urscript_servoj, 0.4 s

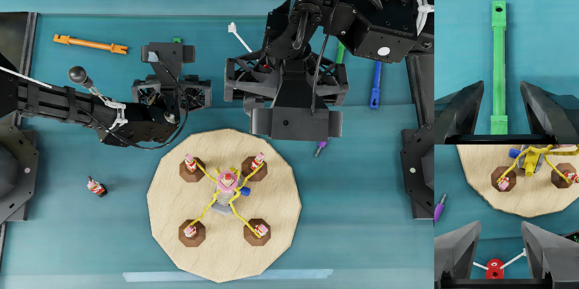R joints -12 7 -11 15 95 -98, 31 -74 255, -24 3 -97, 5 100 1, 37. L joints 7 24 25 -113 -57 50, 204 94 39, 77 -2 -64, -2 -100 1, 33. Camera -160 12 775, 28 -1 -96, 0 -100 1
servoj([-0.2049, 0.1228, -0.1907, 0.2563, 1.6535, -1.7188]) # right
rq_move(119) # right
servoj([0.1241, 0.4119, 0.4400, -1.9704, -0.9901, 0.8644]) # left
rq_move(136) # left

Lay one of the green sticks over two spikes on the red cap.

servoj([-0.3422, 0.0547, 0.0146, 0.2860, 1.5549, -1.8425]) # right
rq_move(120) # right
